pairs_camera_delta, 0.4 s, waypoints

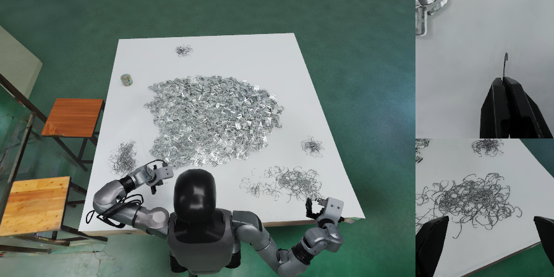R 421 243 861, 24 -40 89, 95 30 -12, 82. L -210 203 1044, 24 40 88, 31 83 -46, 1. Camera 1038, 0 -49 -87

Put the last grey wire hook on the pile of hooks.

R: position x=+0 y=+0 z=+0 | L: position x=+120 y=-22 z=-26 rotation rx=+12.4 ry=+16.8 rz=+8.9 grip=-1
